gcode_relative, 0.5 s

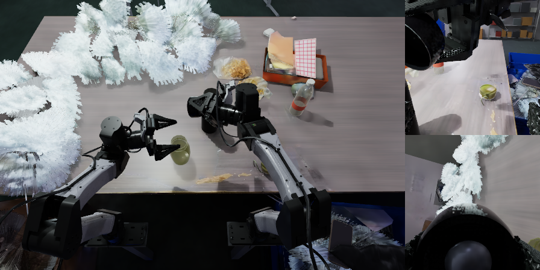R 332 -37 302, 48 83 -28, 14 -39 -91, 69. L 253 35 262, 17 -98 0, -98 -17 -1, 93. Camera -171 -45 912, 54 -1 -84, -1 -100 1

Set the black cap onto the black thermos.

T1 G91 G1 X-47.5 Y-75.0 Z9.2 A-35.0 B-0.5 C2.9 S28.3
T2 G91 G1 X100.3 Y2.4 Z8.3 A-2.3 B-0.6 C28.6 S94.0
